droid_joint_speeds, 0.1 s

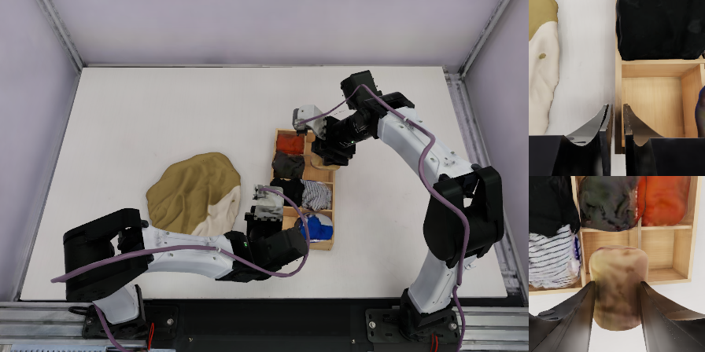R joints 20 102 84 -50 -27 -62, 362 -123 127, 17 54 -82, 99 -10 14, 36. L joints -73 94 46 -6 -56 -49, 218 13 62, 89 -8 -45, -9 -100 1, 6. Camera -171 13 947, 50 1 -87, 2 -100 0

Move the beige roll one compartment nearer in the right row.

[0.00, 0.05, -0.04, 0.02, 0.00, 0.01, 1.00, 0.00, 0.00, 0.00, 0.00, 0.00, 0.00, 1.00]
